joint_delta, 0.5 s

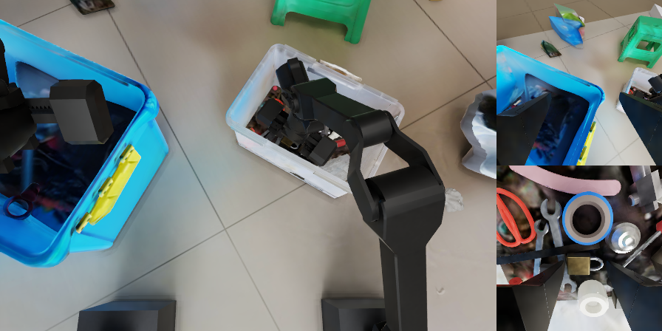R joints 15 143 94 -38 -1 53, 431 -106 31, 5 3 -100, -61 -79 -5, 51. L joints 1 69 74 -44 0 1, 350 235 426, 77 1 -64, 1 -100 0, 86. Camera 155 -2 761, 28 0 -96, -1 -100 0

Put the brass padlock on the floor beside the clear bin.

R499503501502500499460
